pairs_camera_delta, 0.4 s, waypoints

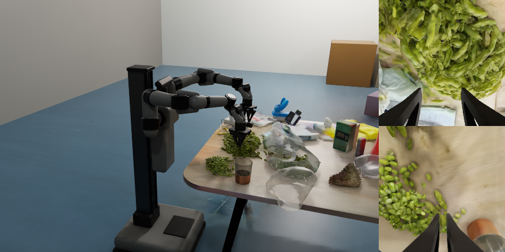R 265 102 1785, 1 94 34, 81 19 -55, 7. L 340 -38 2021, 0 94 34, -66 -26 71, 44. Base. Camera 830, 0 -94 -34

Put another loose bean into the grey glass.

R: position x=+1 y=+31 z=-135 rotation rx=-0.5 ry=+0.6 rz=-0.3 grip=-2 | L: rotation rx=+0.0 ry=-0.1 rz=-0.1 grip=+1 | base forward=+0 left=+0 turn_left=+0.1
